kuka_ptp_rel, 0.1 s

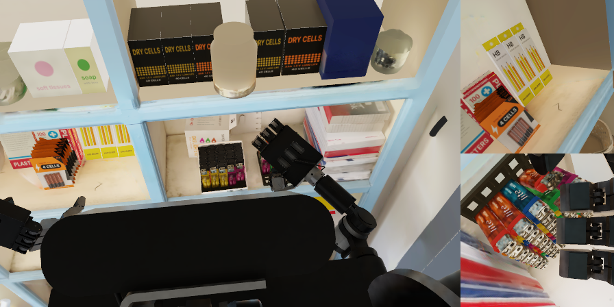R joints 100 -92 -65 -70 103 48 -151, 532 -183 81, 44 -22 -87, -89 -3 -45, 21, tips -110 -70 127, -96 -94 122, -72 -113 124, -50 -132 117. L joints -84 -42 -143 92 -99 -136 -27, 422 439 151, 94 -3 -35, -3 -100 1, 114, tips -112 41 144, -161 174 130, -136 197 129, -109 216 121. Camera -121 -19 950, 63 -4 -78, -9 -100 -2

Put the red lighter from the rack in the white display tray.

R: PTP_REL {A1 -0.12, A2 -0.17, A3 -0.01, A4 -0.06, A5 0.11, A6 0.00, A7 -0.23}
R: GRIP(20.5)
